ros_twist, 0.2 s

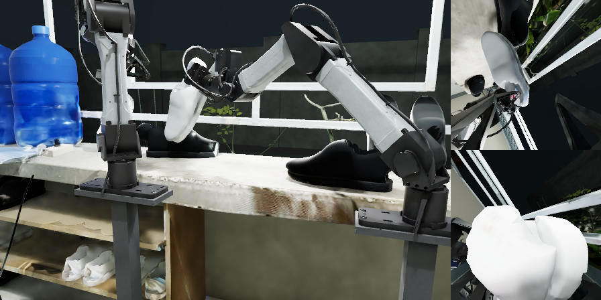R 379 291 257, 62 78 11, 71 -49 -51, 78. L 303 429 296, 67 -49 -55, 74 48 47, 95. Camera -623 -182 241, 92 35 -18, 35 -94 0

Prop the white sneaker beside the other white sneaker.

right_twist: {linear: {x: 0.032, y: 0.038, z: 0.045}, angular: {x: 0.49, y: 0.17, z: -0.29}}
right_gripper: {position: 0.037}
left_twist: {linear: {x: -0.001, y: -0.075, z: 0.035}, angular: {x: -0.47, y: 0.16, z: 0.13}}
left_gripper: {position: 0.095}
